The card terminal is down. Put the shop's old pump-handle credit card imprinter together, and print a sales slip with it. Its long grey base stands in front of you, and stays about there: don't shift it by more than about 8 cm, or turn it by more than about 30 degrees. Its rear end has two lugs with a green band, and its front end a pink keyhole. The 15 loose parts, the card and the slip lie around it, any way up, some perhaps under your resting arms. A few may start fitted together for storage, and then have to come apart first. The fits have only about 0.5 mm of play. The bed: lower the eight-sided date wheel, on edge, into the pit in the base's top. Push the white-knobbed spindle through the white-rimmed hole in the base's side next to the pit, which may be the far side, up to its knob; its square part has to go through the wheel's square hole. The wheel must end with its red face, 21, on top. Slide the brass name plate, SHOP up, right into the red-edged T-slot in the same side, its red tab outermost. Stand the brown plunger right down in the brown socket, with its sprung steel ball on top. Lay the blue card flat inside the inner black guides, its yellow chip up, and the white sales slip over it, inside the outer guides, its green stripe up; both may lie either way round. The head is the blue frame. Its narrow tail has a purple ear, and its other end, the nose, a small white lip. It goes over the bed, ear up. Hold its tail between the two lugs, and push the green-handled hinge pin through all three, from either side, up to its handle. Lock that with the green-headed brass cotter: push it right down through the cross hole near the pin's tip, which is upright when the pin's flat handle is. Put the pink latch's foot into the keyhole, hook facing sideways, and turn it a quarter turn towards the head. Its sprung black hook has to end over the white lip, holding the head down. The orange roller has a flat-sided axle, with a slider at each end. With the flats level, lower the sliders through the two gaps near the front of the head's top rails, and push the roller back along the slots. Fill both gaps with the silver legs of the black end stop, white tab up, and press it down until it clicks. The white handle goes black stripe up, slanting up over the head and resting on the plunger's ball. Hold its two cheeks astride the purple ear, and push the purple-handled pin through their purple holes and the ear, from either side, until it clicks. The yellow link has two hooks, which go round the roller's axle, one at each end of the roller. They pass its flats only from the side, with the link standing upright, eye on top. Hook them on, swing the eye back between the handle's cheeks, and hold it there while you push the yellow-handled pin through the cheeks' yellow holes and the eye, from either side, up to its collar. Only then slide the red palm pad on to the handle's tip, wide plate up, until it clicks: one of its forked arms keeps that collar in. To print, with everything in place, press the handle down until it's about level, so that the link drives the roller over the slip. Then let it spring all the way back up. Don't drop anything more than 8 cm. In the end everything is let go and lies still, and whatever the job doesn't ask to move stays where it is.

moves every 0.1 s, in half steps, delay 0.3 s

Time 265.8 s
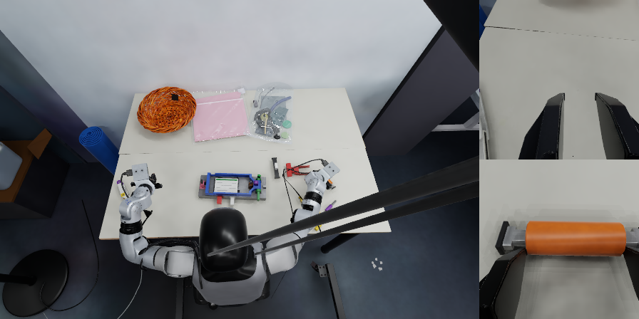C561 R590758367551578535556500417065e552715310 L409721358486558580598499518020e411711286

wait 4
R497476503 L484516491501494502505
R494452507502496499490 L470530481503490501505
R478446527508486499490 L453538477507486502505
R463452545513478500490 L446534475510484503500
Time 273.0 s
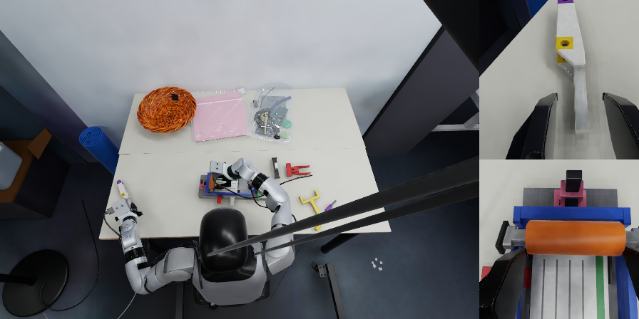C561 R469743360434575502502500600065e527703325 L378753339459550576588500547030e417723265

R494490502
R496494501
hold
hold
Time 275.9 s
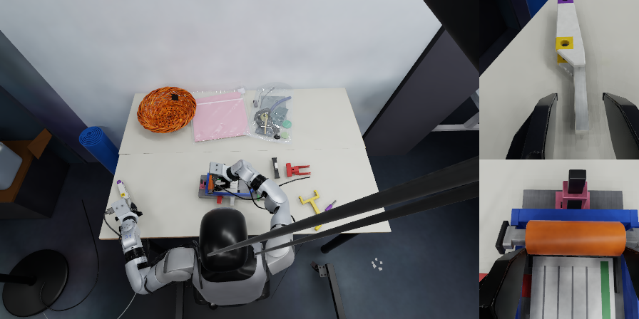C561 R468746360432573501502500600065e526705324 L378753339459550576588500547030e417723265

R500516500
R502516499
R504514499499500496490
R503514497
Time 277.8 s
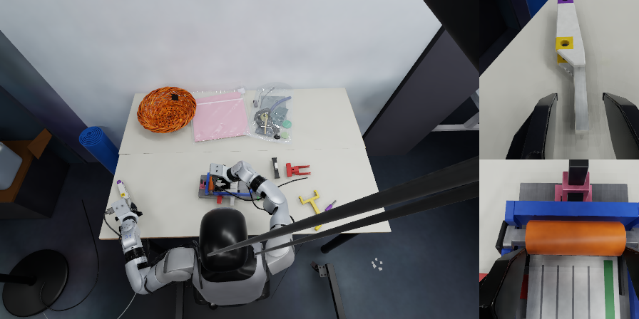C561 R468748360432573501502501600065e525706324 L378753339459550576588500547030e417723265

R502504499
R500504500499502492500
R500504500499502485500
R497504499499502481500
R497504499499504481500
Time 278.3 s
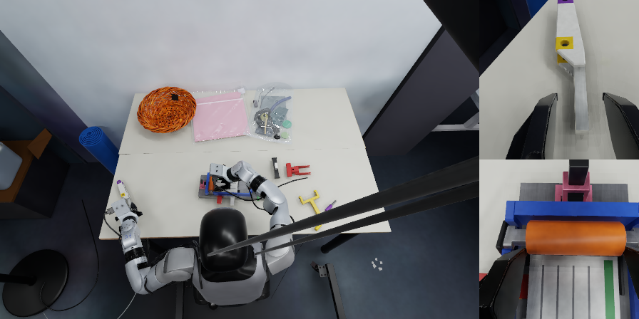C561 R468748360433574500502501600065e524706324 L378753339459550576588500547030e417723265

R500504500499504479500
R500504500501504478500
R502504499499504479500
R503504501499504481500
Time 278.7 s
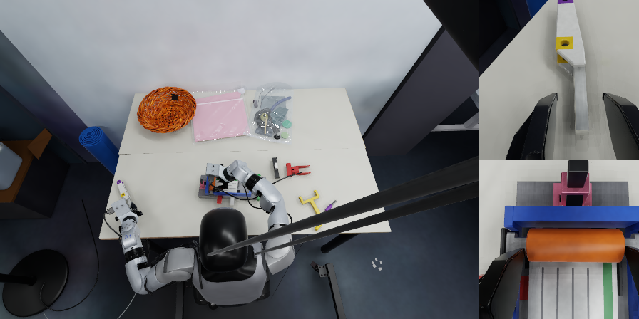C561 R467748360441581502504500600068e521703325 L378753339459550576588500547030e417723265

R503504503500502487500
R505502502500502494500
R505502502
R505502502
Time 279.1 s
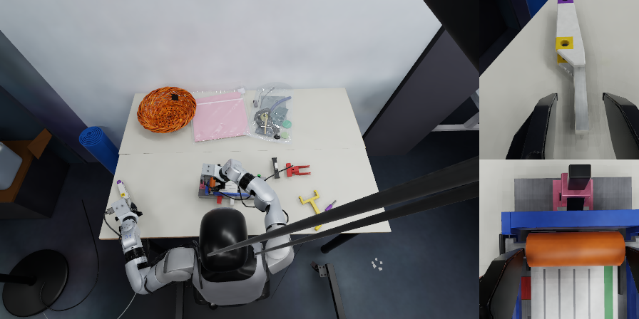C561 R466748360450586502505500600068e516701325 L378753339459550576588500547030e417723265

R505502502
R505502502
R504502500
R503500501
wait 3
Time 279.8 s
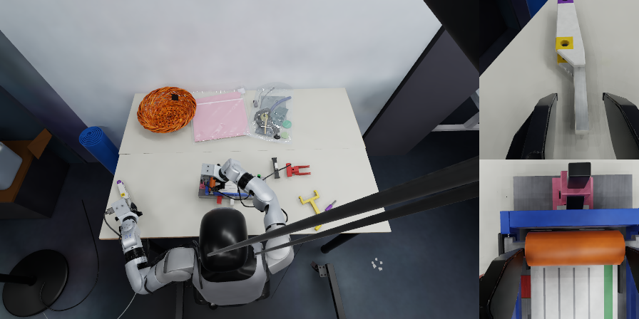C561 R466748360451587502505500600068e516700325 L378753339459550576588500547030e417723265

R500502500500500500482
R500500500500500500482
R500500500500500500486
R500500500500500500487
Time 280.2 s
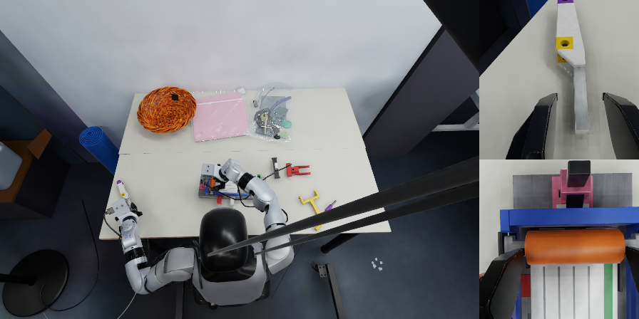C561 R466748360451587503505500600065e516700325 L378753339459550576588500547030e417723265

R500500500500500500487
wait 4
R506502500
R513504500499500498490
R523504498
R529504498
R542502497
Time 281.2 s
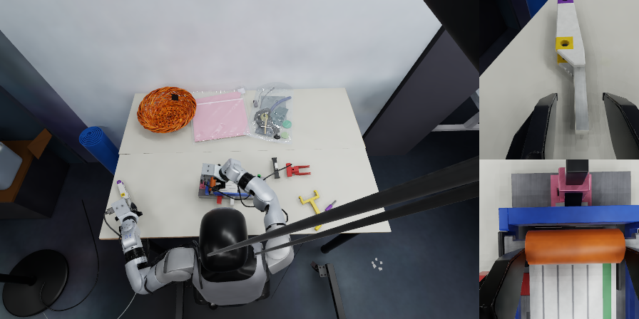C561 R467748360451587503505500600065e517700325 L378753339459550576588500547030e417723265

R547502495
R551502494
R548502493
R546502492
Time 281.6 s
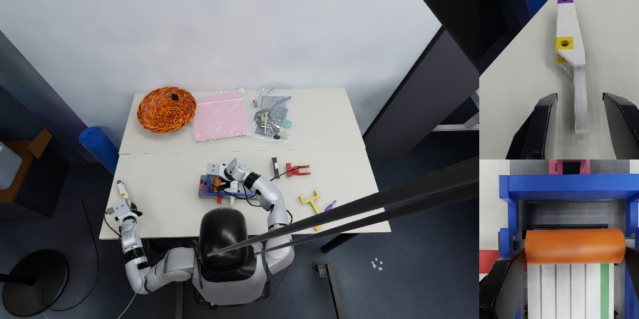C561 R476748360452587503505500600065e525701325 L378753339459550576588500547030e417723265

R542502493498500501490
R531502493
R526502495
R521502494
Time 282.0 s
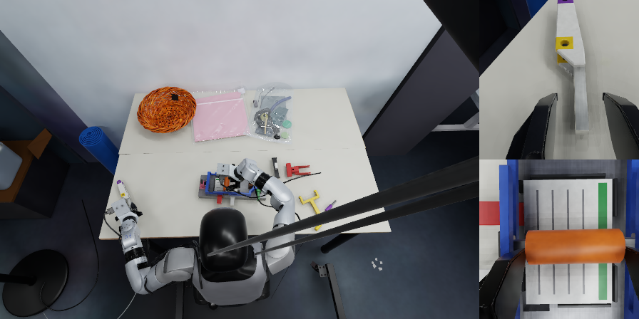C561 R484748360452588503505500600065e532701325 L378753339459550576588500547030e417723265

R519502495
R518502496
R516500496
R516500496
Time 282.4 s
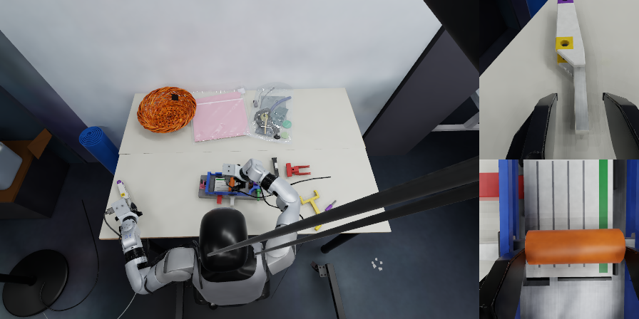C561 R488748359452588503505500600065e536701324 L378753339459550576588500547030e417723265

R516500496
R514500497
R508500497
R506500500
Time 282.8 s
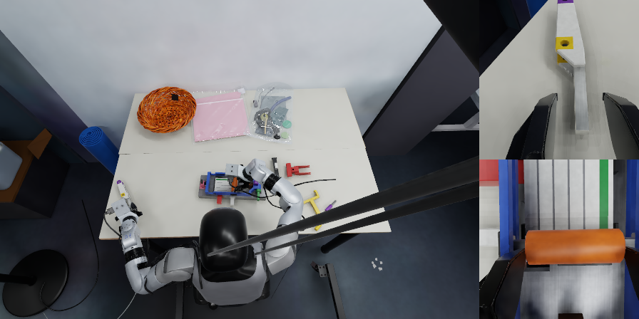C561 R491748359452588503505500600065e538701323 L378753339459550576588500547030e417723265

R504500500
R504500500
R504500500
hold
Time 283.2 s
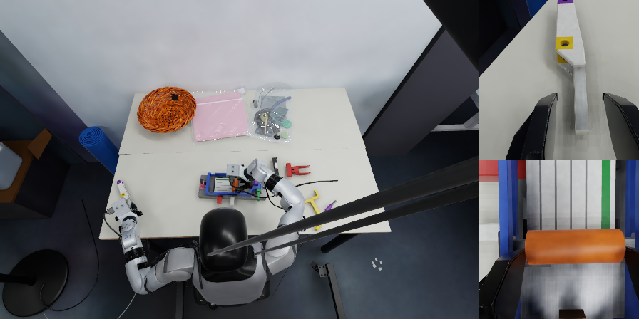C561 R491748359452587502504500600065e539701323 L378753339459550576588500547030e417723265

hold
hold
hold
hold
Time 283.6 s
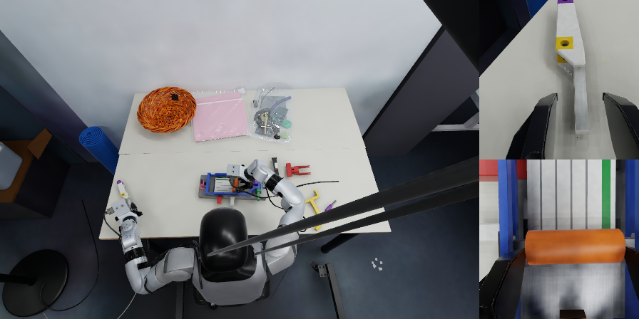C561 R491748359451587502505500600065e540701323 L378753339459550576588500547030e417723265

R502500499
R502500499499500498514
R502500499499500498506
hold
R495500498
R495500498
R496500500
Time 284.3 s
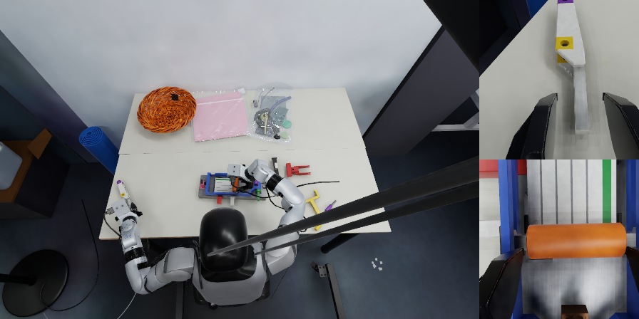C561 R492748359452588502506501600068e540701323 L378753339459550576588500547030e417723265

R496500500
R497500499
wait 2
R506476498
R515452499
R521432499502496499500
R520428501506492498500
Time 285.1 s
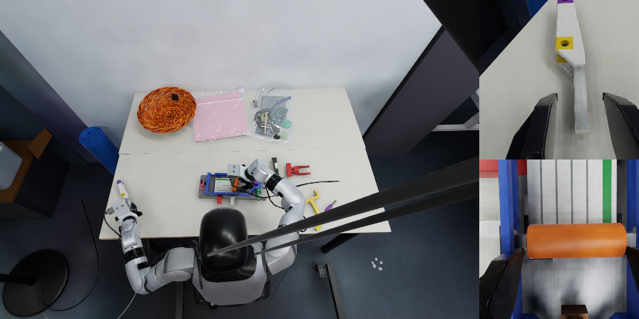C561 R493747359453588502506500600069e541699323 L378753339459550576588500547030e417723265

R520442503511482494491
R524458506516474486491
R528472511521468482490
R531476514524466478494
